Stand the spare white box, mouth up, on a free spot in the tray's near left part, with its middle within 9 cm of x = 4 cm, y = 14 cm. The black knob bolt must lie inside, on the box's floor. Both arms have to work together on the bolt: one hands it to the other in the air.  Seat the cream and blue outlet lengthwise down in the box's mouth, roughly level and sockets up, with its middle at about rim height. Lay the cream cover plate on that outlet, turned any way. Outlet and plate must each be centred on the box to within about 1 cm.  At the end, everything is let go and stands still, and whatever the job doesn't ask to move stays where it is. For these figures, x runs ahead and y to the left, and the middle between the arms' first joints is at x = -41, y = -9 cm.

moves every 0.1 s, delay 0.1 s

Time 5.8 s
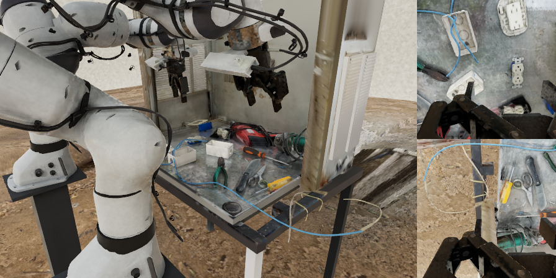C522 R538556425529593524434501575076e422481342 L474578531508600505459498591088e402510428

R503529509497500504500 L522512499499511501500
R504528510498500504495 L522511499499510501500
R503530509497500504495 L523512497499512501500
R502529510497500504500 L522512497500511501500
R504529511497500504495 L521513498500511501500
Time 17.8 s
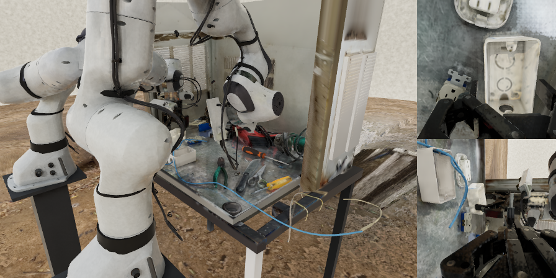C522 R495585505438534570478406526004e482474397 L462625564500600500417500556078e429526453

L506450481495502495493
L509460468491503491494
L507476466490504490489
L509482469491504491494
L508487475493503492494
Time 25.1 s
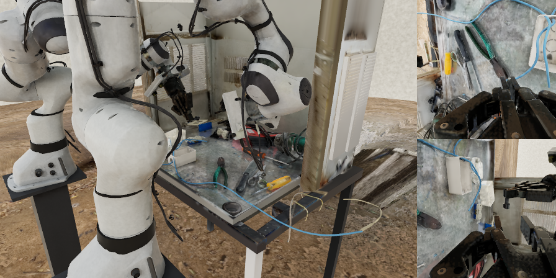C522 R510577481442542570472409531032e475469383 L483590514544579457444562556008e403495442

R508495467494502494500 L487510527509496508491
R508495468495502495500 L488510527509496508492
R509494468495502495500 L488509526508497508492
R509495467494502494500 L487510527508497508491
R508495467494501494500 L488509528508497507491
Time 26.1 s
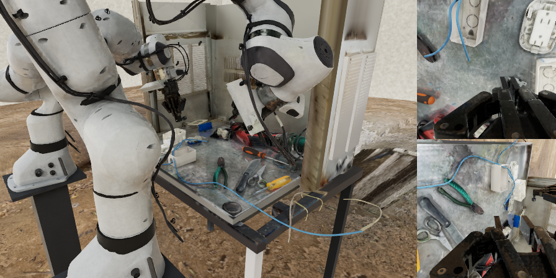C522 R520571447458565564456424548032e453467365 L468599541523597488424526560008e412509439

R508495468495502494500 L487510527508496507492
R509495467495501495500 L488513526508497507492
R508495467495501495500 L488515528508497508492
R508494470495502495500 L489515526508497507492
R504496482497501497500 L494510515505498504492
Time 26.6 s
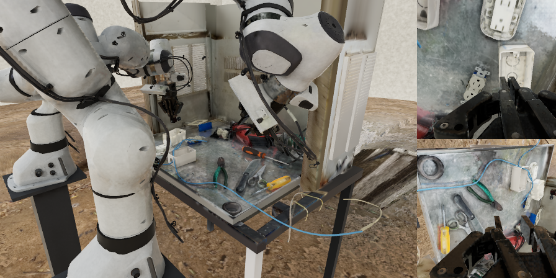C522 R526568429469575559449435557032e442469360 L460606556509599505418504557008e419518440

R503498486497500498500 L497511506
R505499486497501498500 L499514503501499501492
R506497484498501497500 L498517504
R503497487499501498500 L499514504
R502498490498500499500 L500510503
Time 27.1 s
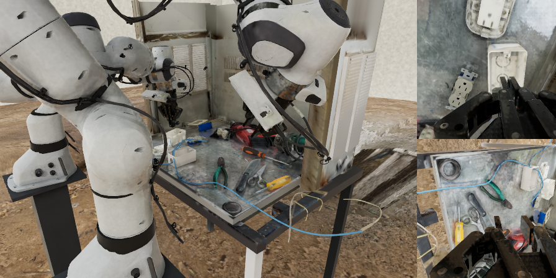C522 R528567423473578556447439559032e438470358 L459612558507599507417502556008e421522440

R502499492498500499500 L500508503
R502498493 L500508503501500501492
R502498493499501499500 L500508503
R503498492499501498500 L500508503
R502498494 L500507503
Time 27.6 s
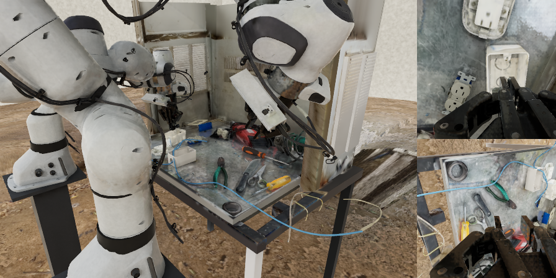C522 R529566419475580555447441561032e436470358 L459616558506599508417501556008e422523441

R501500496 L500504503
L500502502
hold
hold
hold
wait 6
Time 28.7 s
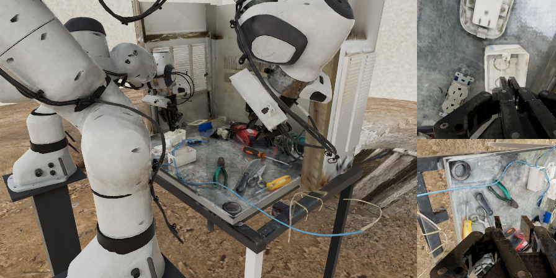C522 R530566417476580554446442561032e435471358 L459617559506599508417501556008e423525442

L500510500
L500518500
L500520501
L500514502
L501506500
L500506500
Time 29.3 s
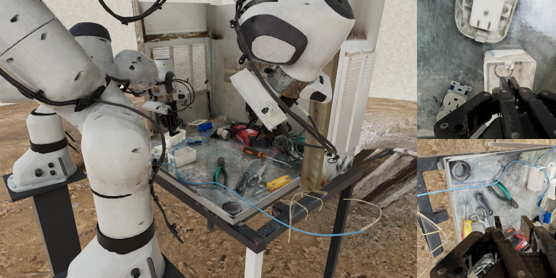C522 R530566417476580554446442561032e435471358 L458624559506599508417500556008e424527442

L501507500
L500508500
L500507501
L500506500
L500507500
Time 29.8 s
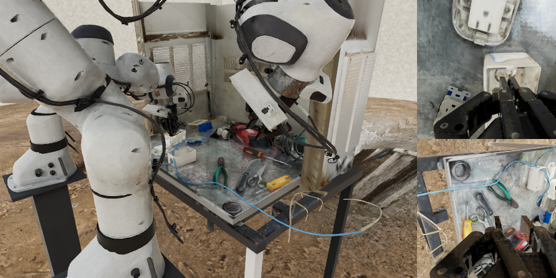C522 R530566417476580554446442561032e435471358 L458628559506599508417501556008e425529443

L500505500
hold
hold
hold
hold
L501499500500499500514
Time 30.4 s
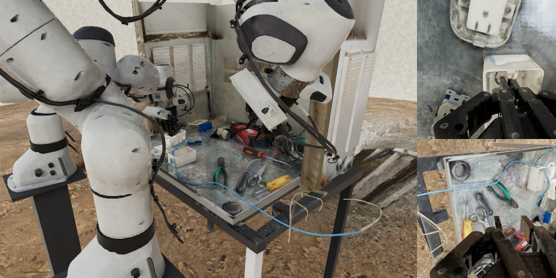C522 R530566417476580554446442561032e435471358 L458630559506599508417500556008e426530443

L501499500500499500512
L500499499500500500511
hold
L499476499
L500453499500499500500
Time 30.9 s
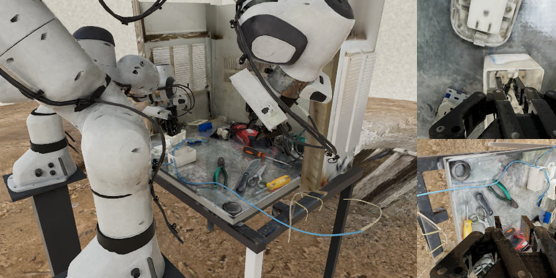C522 R530566417476580554446442561032e435471358 L459628560506599509417500556020e425529443

L506457496502491500513
L510479496504484500513
L514500497507482501523
L514500499506482501514
L514498499505482500525
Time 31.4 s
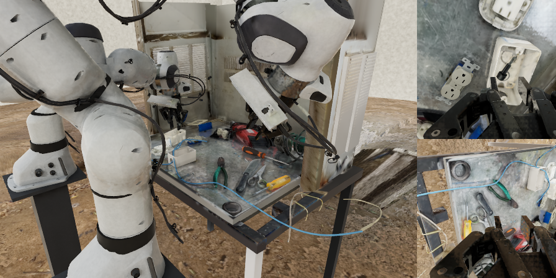C522 R530566417476580554446442561032e435471358 L463615559503599516406497535037e421528437

L513497500505482500518
L514499499506482500520
L514500497506482501511
L515501498506482501518
L516501498506482500509
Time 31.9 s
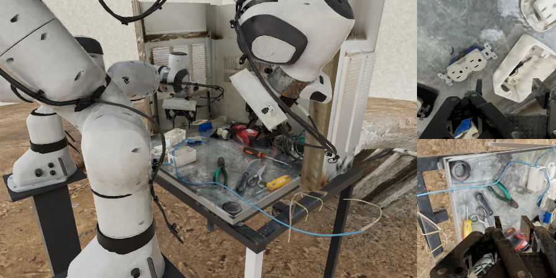C522 R530566417476580554446442561032e435471358 L470614558496596526400496501068e421536435

L517503499506482500512e504506504
L517505498505482500505e506502506
L518505499505483500500
L515504500504486500500
L512506499503489501500e506502508
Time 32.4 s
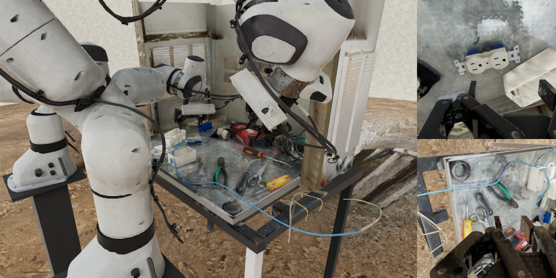C522 R530566417476580554446442561032e435471358 L480616557486593533406498467081e423540436

L507504499502494501500e504493506
L506501500501495500500
L506501500501494500500
L507504499502494501500
L508504500503494500500e504498505
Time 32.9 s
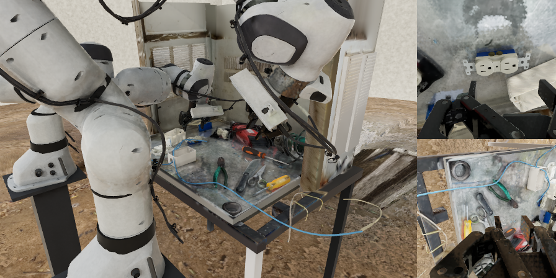C522 R530566417476580554446442561032e435471358 L483617557482592534410499457081e425539439

L506503500502494500500e503494506
L506502499501495500500
L504501500501497500500
L501502500
hold
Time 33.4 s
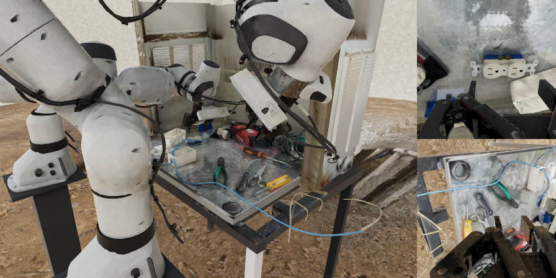C522 R530566417476580554446442561032e435471358 L486618557480591535413500450081e426539441

hold
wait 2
L498509503
L497515506
L496517507
L498512506e504496507
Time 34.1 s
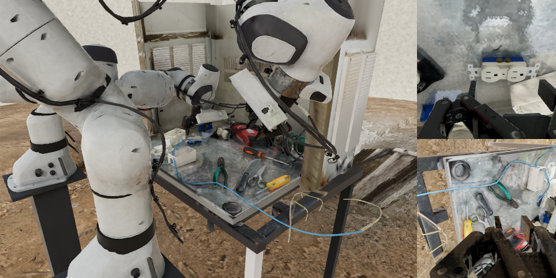C522 R530566417476580554446442561032e435471358 L484623558479591536414500450081e426541441

L500506502e503490506
L500505502
L499505503
L498508503
L499508503
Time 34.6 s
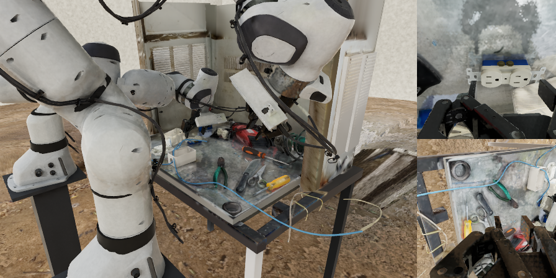C522 R530566417476580554446442561032e435471358 L484625559480591535414500450081e427539443

L500507503
L500506503e503494506
L500503502e503494505
hold
hold
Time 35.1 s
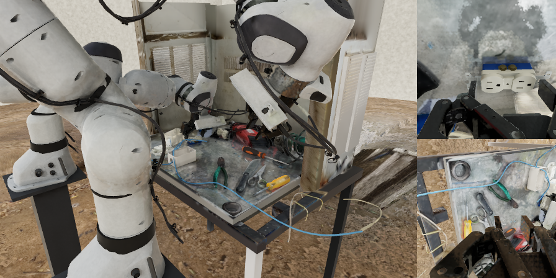C522 R530566417476580554446442561032e435471358 L483628560480591536414501450081e428539444

hold
hold
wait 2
L501500500499499500460
L501500500499499500460
L501500501500500500460
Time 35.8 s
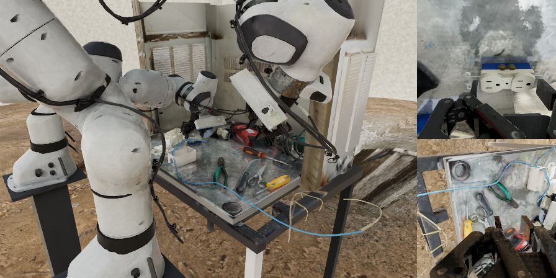C522 R530566417476580554446442561032e435471358 L483628560479591535414500449073e428539444

L500500500500500500460
L500501499500500500460
L500500500500500500460
L500500500500500500460
hold
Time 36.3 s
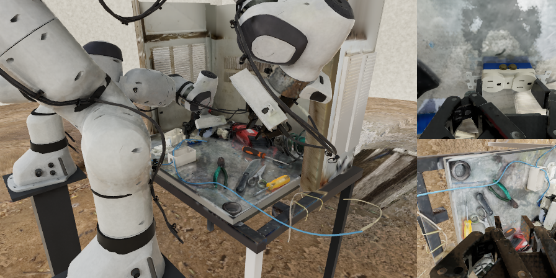C522 R530566417476580554446442561032e435471358 L483628560479591535414500449067e428537444

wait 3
L500481499
L501461498
L495451497500496500490
L487457498499492500490
L476479504500486501490
L471493505500482501490
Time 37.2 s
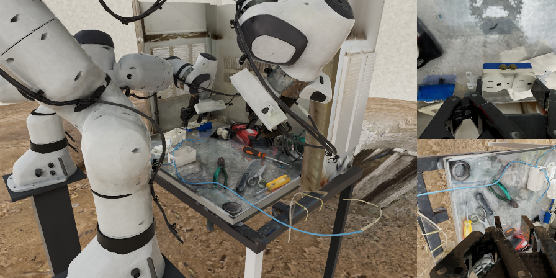C522 R530566417476580554446442561032e435471358 L480610560477592533419500442067e426532443

L469501506500482501490
L473500506501484500490
L483498503500490500490
L488501502500494500490
L488504502500495500490
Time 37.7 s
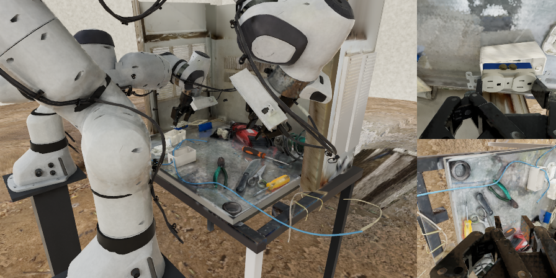C522 R530566417476580554446442561032e435471358 L467610561469592525437500422066e426532444

L486505503500497501490
L490504503500498500490
L494502502501498500490
L493502502
L494503501500498500490
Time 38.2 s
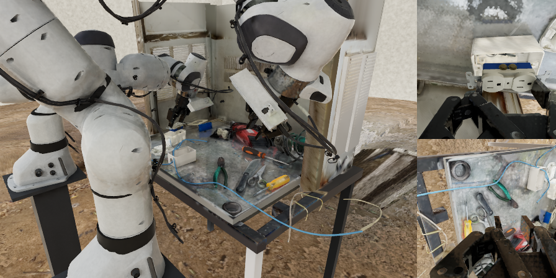C522 R530566417476580554446442561032e435471358 L461612562466591523442499419066e426532443

L494503501
L494502502500498499490
L496501502
hold
hold
